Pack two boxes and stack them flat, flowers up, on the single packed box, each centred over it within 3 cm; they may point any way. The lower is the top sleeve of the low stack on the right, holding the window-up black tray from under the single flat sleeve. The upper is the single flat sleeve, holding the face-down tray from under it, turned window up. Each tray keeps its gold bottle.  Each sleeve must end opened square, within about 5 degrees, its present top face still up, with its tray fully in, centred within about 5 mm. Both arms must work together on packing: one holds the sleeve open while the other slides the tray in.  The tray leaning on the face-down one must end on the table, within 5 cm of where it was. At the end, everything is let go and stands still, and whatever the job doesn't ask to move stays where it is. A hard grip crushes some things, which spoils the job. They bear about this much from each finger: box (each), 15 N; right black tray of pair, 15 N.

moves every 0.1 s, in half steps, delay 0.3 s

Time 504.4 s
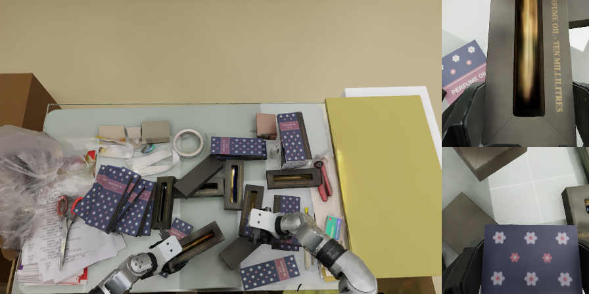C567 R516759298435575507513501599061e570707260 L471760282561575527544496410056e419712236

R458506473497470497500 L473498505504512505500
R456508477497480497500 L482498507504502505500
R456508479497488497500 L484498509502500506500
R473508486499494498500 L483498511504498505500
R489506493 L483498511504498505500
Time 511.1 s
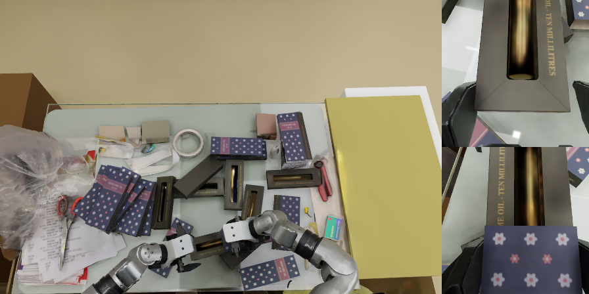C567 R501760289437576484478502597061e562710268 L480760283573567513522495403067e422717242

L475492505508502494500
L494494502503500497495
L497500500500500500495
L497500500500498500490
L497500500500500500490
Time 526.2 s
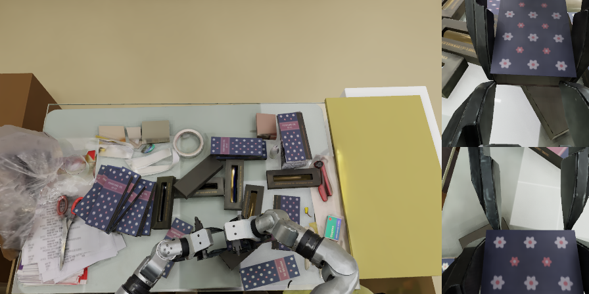C567 R503760290439578485480503598061e563710268 L501759291588544521523501403046e436734243

R491496492 L516484494506506495500
R491496492 L516484494506506495500
R489496493500496503500 L516484494506506495500
R488496492500496503500 L518484493506506495500
R491496492 L516484494506506495500
R489496491498496504500 L518484493505506493500
R489496491500494506500 L516484494505506493500
R489496491500494506500 L471488485505506496500
R488496492500496506500 L428492474505504496500
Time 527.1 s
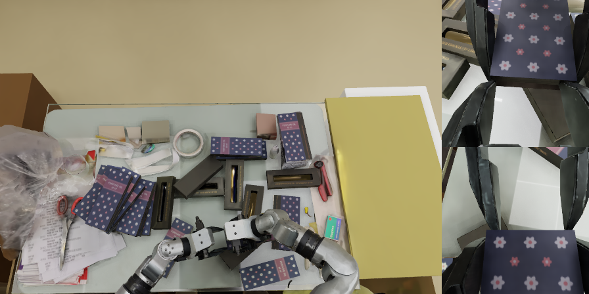C567 R503761291439578486481503598061e562710268 L502759291587544522524501403046e436734243

R492498494 L393488470502498499500
R506502500 L379488475500492503500
R506502500 L376480477498490504500
R504502502 L376476477500490506500
R470504499498496501500 L370478480498488507500e476454447
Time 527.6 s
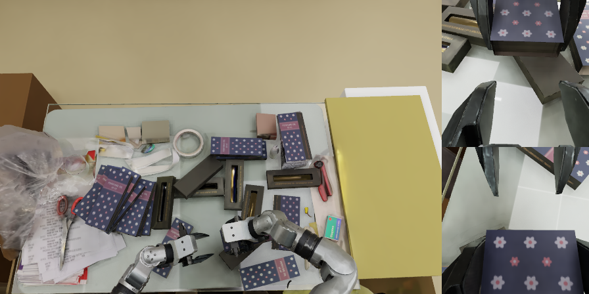C567 R500760289437576484477502597061e562711268 L488759286587544522524501403046e430729236

R438506498497492505500 L367478479498486507500e484460453
R416510498495490507500 L363478480499486508500
R419514501497492505500 L360480477499486511500
R419514503497492505500 L360480477499486511500
R420514505497492505500 L359482476496484511500
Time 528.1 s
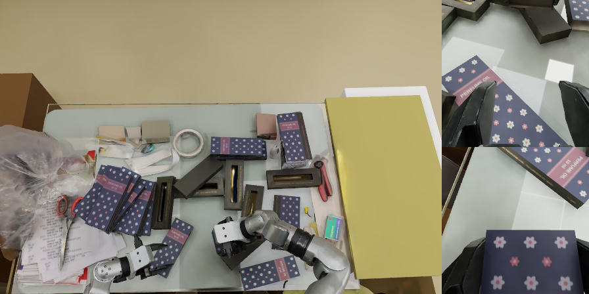C567 R493760288435573480474503596061e557713270 L461756279583549527532498405046e423719224

R420514505497492505500 L405488484497490508500
R419514503498490507500 L451494492498494504500
R419514503498490507500 L483498496
R420514505500490506500 L490500498
R451512507 L492500497e494482502
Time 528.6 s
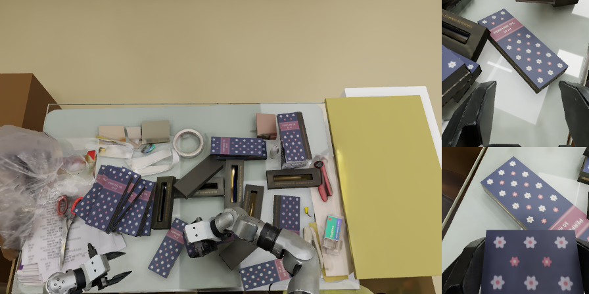C567 R472762287432567471466506594061e541717275 L436753275578554533540499408046e421713222

R485510510 L492500497e494482502
R504506507 L495502497
hold
hold
hold
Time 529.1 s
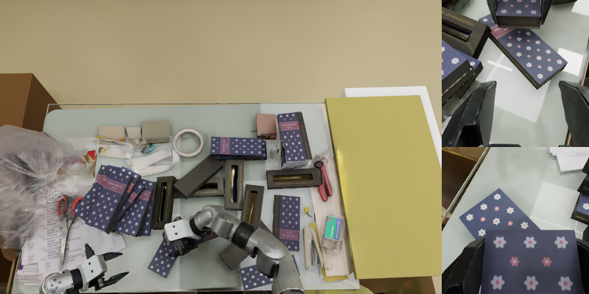C567 R460764288430564468463506593061e527718276 L435752275577554533540499408046e420712222

hold
hold
hold
R472508489500504500500
R443514480499508498500
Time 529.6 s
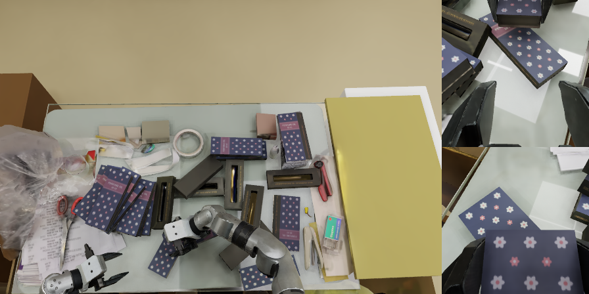C567 R460764288431565468462505592061e526718275 L434752275577554533540499408046e420712222

R425520474500512497500
R430524483502516493500
R447528490500514494500
R465530496500512494500 Le494484505
R485532505500508497500 Le494482505
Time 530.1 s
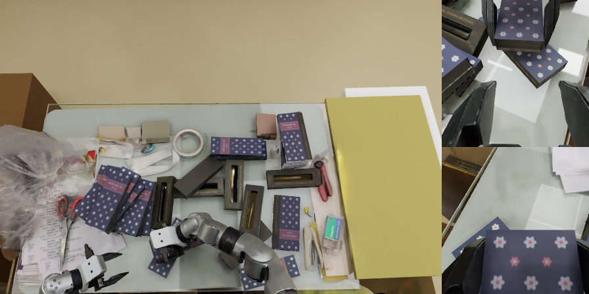C567 R449765283430564469464505593061e518719273 L434752275577554533540498408046e420711222

R498530507
R508524509
R511514509
R503506500
R500504497
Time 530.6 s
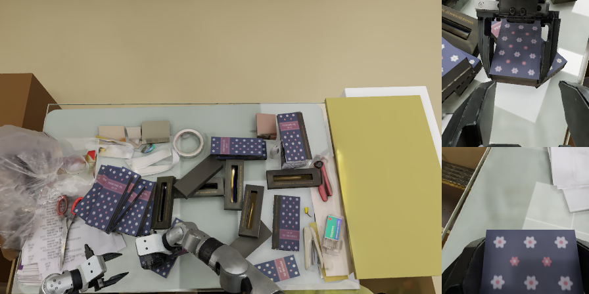C567 R442770281429566474470505595061e505717266 L434753274577554533540498408046e419710223

R500504497499498498515
R500504497499498498515
R500504497499498498509
hold
hold
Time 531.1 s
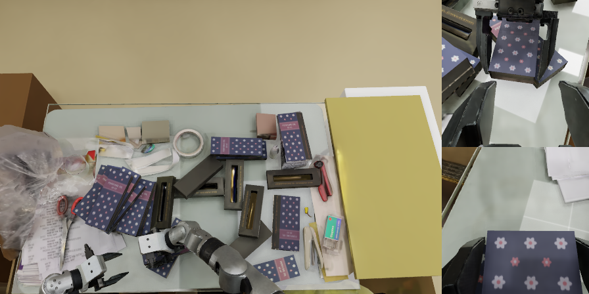C567 R443771282429566475471505595070e504717266 L434752275577554533540499408046e419709223

hold
R507472499
R512442498
R530432483500498500500
R539442462
R568464469500500500500
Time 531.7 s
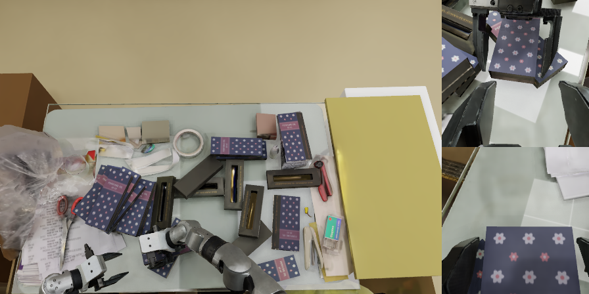C567 R445769284430567476472505596075e509718268 L434752275577554533540499408046e419709223

R576474469
R582478470503500500500 L541502508498498504523e495470497
R582480472e591512480 L580504516497498508523e492458497
R583480474504500502500e589508474 L615502521495500507513
R584478484507502502500 L620502524498500507500
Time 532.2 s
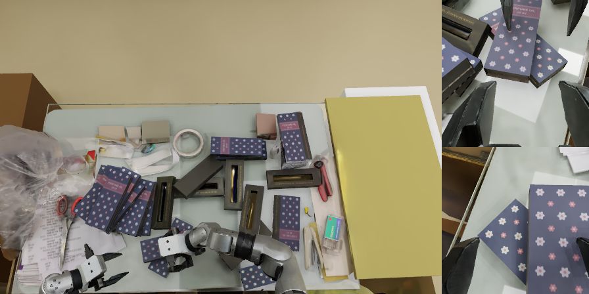C567 R460763279432570476472505596075e532721274 L435753275576555534541499409051e419709223

R586478490510504502500 L618506518495500510500
R585480488508504503500 L616508516493500511500
R582480485507502505500 L615510512492500512500
R582482488507500505500 L615516505490498513500
R582490488508500503500 L614526495487496516500
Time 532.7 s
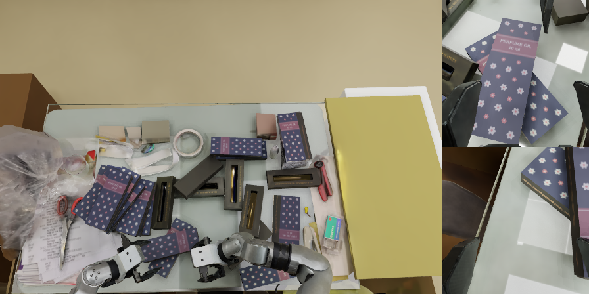C567 R482763273434572478474506596075e552720268 L457752281572560534543499410068e418703226

R580496489508500503500 L615534486483494517500
R580506489510500502500 L611546476478494524500
R580512492510502502500 L607554469478492529500
R583524495510502502500 L595562466479494531500e630606573
R585532495510502499500 L579564469483496533500
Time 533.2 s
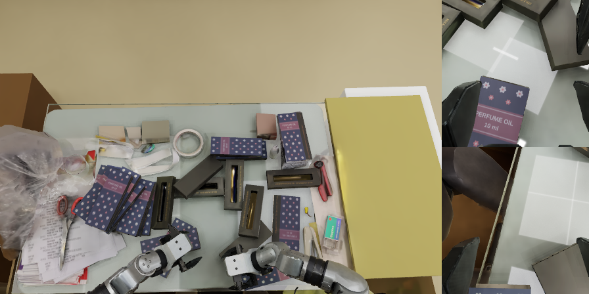C567 R503764268435573480476506597075e569713256 L483754286565567535547500412068e423716240

R555520503508500501500 L548570485491496526500
R526506506507500499500 L532570491496498520500
R506500508 L513546502502500512500
R508500506e501504492 L514516504505502503500e505498509
R507498505 L515496503506504498500
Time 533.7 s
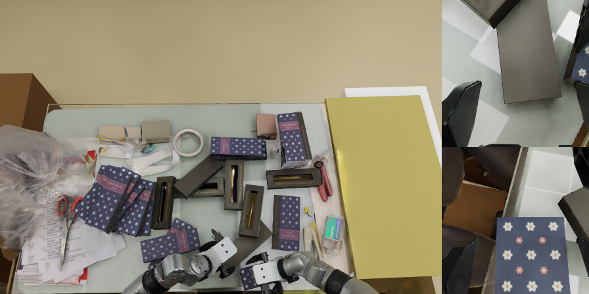C567 R518770265435574483477502597075e575708247 L502767281551582527553496415068e446736253

R506498510 L513492502506504498500
R505498509 L514490498503504497500
R503498503 L514490501503504497500
L510492499
L506494500
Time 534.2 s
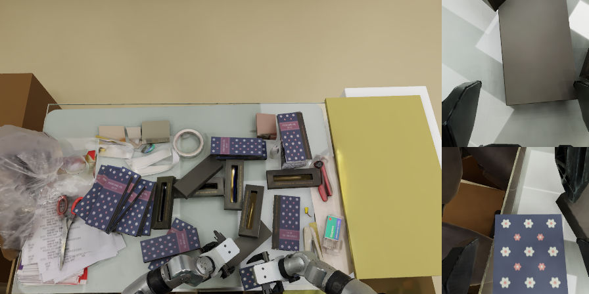C567 R519770266435574484477501597075e575709246 L503772281547584529554499416068e446736253

L504496499
L503498500
hold
hold
hold
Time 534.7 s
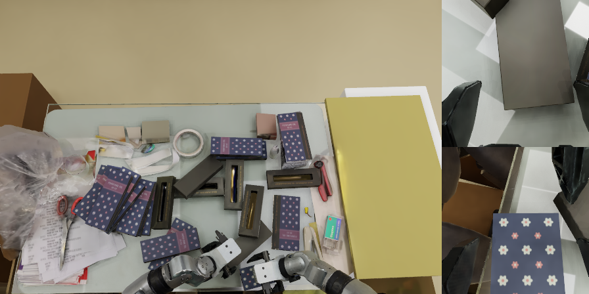C567 R519769266435574484477501597075e575709246 L504771281548583529553499415068e446736254

hold
R497508500500500500495
R493518498500498500495
R493526498
R496530498
R499530498
R499532498
R500524497 Le494492508
R500512497 Le492492506
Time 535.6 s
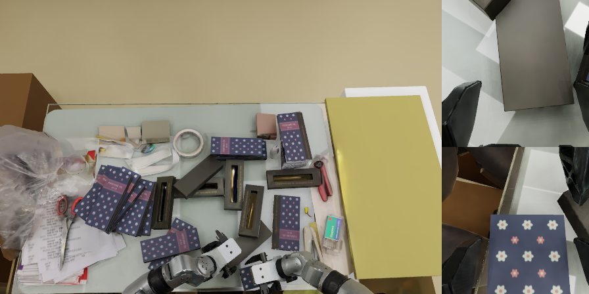C567 R518773266435574484477501597070e574712246 L504771281548583529553499415068e446736254

R502506496498500501495
R499502496498500501495
R499502496498500501491
R497502497498498501491
R497502497498498501491
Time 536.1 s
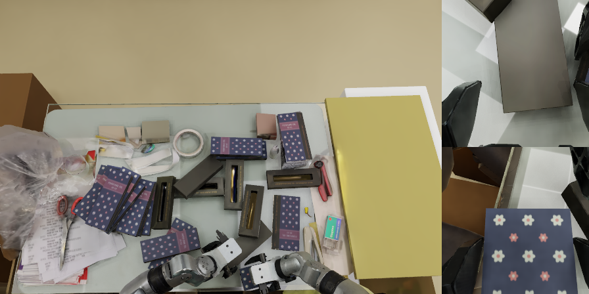C567 R518776266435574484477500597067e573714247 L504771281548583529553499415068e446735255

R500502500500500500491
R500502500500500500495
R502502499499500498495
R502500499499500498495
R500500500500500500506
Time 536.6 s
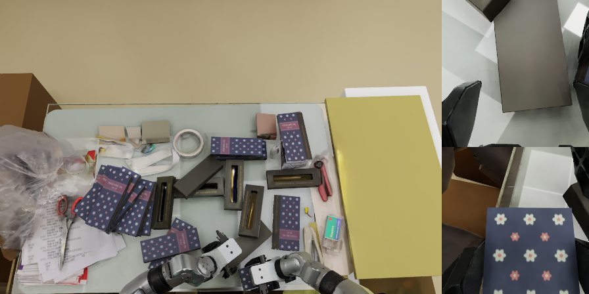C567 R517777266435574483476501597061e573714247 L504771281548583529553499415068e446735255

hold
hold
R512476498
R521452497
R525424505495502504500
R521410516494504508500
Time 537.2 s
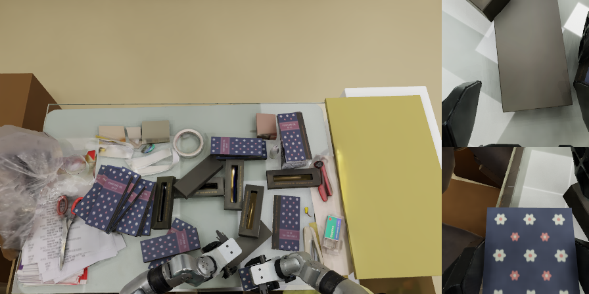C567 R518776266435574483476501597061e573713247 L504771281548583529553499415068e446735255

R528408526486508512500 L510502502502494499500
R530410535479510515500 L520506504502486499500
R533414542477512517500 L522510505500482500500
R542416546476514515500 L521512509501482502500e529512497
R545416546475514514500 L512518508500486503500e517506499
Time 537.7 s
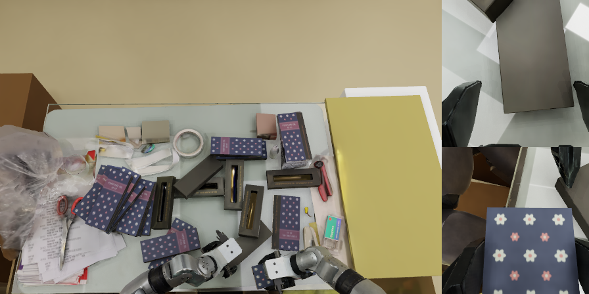C567 R527762267435573479479509597061e577701245 L505771281548583530555499416068e447735254

R546416548475516514500 L511522501498492501500
R530442535487512509500 L509526498
R515470521495508504500 L504528499
R503486510 L502520499
R502488512 L500510500
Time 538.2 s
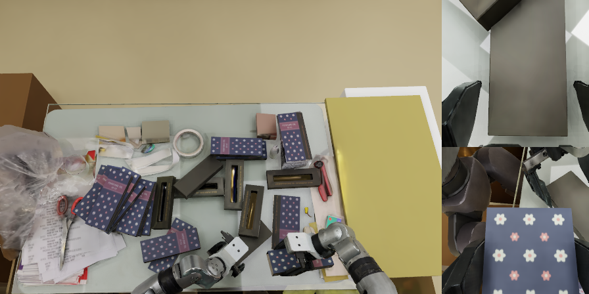C567 R535746274427562471485527595061e577696247 L508774283544583535563499422068e452737253

R500490513505502503500 L502502499502500499495
R500490513505502503500 L502502499500500500495
R499492508 L500502500500500500491
R500494506 L502502499500500500491
R501496504 L502500499502500499491
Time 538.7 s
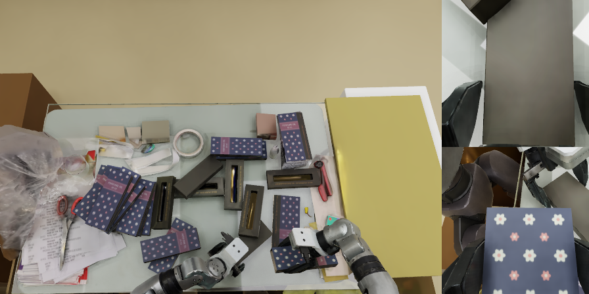C567 R536744275426561470487530595061e577696248 L509777283544583535563499423066e451738253

L502500499502500499491
L502498499500500500491
L500498500500500500495
L502500499500500500495
L500500500500500500495
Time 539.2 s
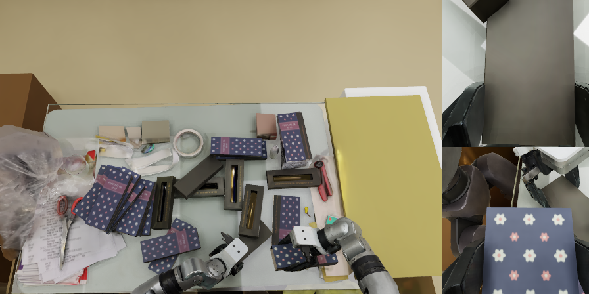C567 R536743276426561472487528595061e577695248 L509777283544583535563500423056e451738253

L500500500500500500506
hold
hold
L492494494497500503500
L485488489495500507500
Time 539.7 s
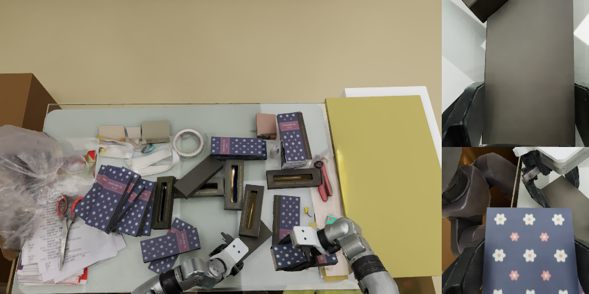C567 R536743276426560472487528595061e577695248 L509777282544583535563500423056e451738253

L479484481494510508500
L476484478494520508500
L478486477494534505500
L482488476494542502500
L492492481496544501500
L500496484497540500500
